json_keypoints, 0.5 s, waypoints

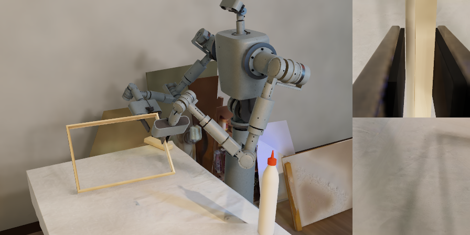R 421 -78 152, -16 86 -48, 98 21 6, 79. L 428 79 149, 0 -67 -75, -100 -2 1, 12. Camera 945 1679 875, -32 -88 -34, -94 34 0
{"right": {"points": [439.4, -181.7, 209.7, 372.2, -88.4, 149.3, 469.2, -67.6, 155.2]}, "left": {"points": [428.0, 159.4, 238.5, 412.0, 79.1, 149.3, 444.1, 79.7, 148.8]}}

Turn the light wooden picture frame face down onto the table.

{"right": {"points": [416.2, -223.1, 207.4, 346.3, -176.7, 108.1, 438.2, -138.4, 111.3]}, "left": {"points": [397.7, 103.0, 184.6, 387.2, 74.3, 68.1, 407.2, 75.3, 67.8]}}
